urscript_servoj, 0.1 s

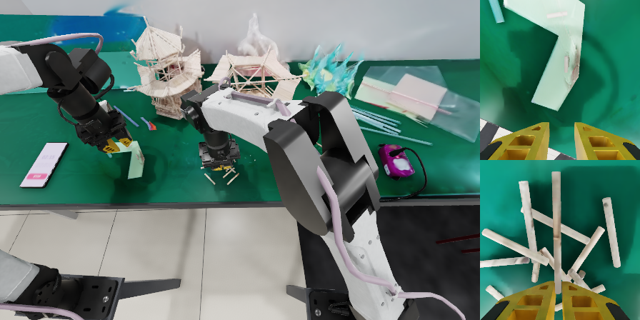R joints 43 135 109 -63 0 30, 334 4 21, 1 2 -100, 22 -97 -1, 3. L joints -6 107 84 -67 1 -42, 345 273 100, 0 0 -100, 59 -81 0, 17. Camera 60 -78 528, 50 5 -86, 5 -100 -3
servoj([0.7524, 2.3602, 1.9072, -1.1042, -0.0005, 0.5276]) # right
rq_move(247) # right
servoj([-0.1048, 1.8676, 1.4686, -1.1699, 0.0110, -0.7303]) # left
rq_move(208) # left

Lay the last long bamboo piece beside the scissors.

servoj([0.7530, 2.2929, 1.9100, -1.1091, 0.0072, 0.5276]) # right
rq_move(255) # right
rq_move(207) # left
